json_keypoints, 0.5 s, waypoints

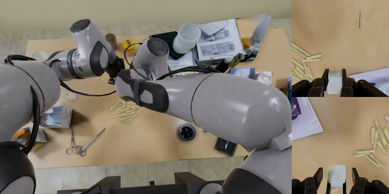R 558 48 102, 10 32 -94, -94 34 2, 60. L 574 86 101, -9 -24 -97, 94 -34 -1, 28. Camera 235 -11 839, 31 -2 -95, -6 -100 0
{"right": {"points": [546.4, 10.0, 215.1, 595.9, 34.9, 101.4, 520.7, 61.8, 102.6]}, "left": {"points": [584.9, 114.3, 216.6, 596.5, 77.8, 100.4, 551.4, 94.0, 100.7]}}

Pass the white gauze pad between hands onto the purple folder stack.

{"right": {"points": [547.9, 11.2, 212.4, 596.5, 37.2, 99.2, 525.1, 62.5, 99.8]}, "left": {"points": [584.8, 114.1, 216.6, 583.3, 82.2, 100.5, 564.5, 89.0, 100.6]}}
